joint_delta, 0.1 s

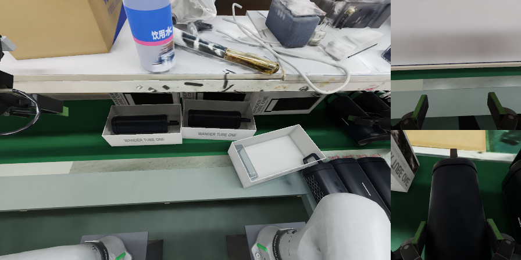R joints 68 -77 -112 -100 -28 152 -64, 513 -845 99, 77 14 -62, 18 -98 0, 88. L joints 5 -63 6 -161 1 125 11, 344 357 383, 47 0 -88, 0 -100 0, 90. Camera 72 0 700, 54 -4 -84, -5 -100 2

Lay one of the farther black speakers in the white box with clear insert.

R486519516487506490510460
